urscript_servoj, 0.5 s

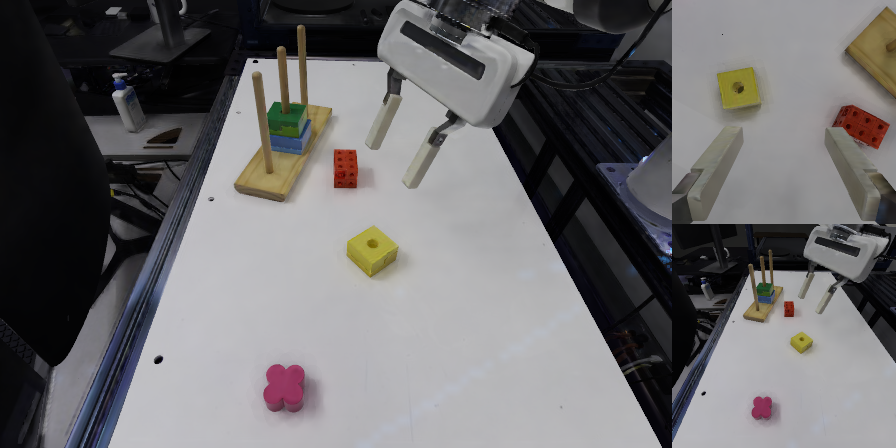R joints -88 14 80 -157 -32 178 39, 474 33 111, 34 16 -93, 47 -88 2, 76. Camera 563 449 416, -2 -69 -72, -100 1 3
servoj([-1.5378, 0.2509, 1.4010, -2.7361, -0.5509, 3.1089, 0.6790])
rq_move(4)

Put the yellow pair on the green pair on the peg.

servoj([-1.1227, 0.3489, 1.0436, -2.7013, -0.5929, 3.2011, 0.5568])
rq_move(1)
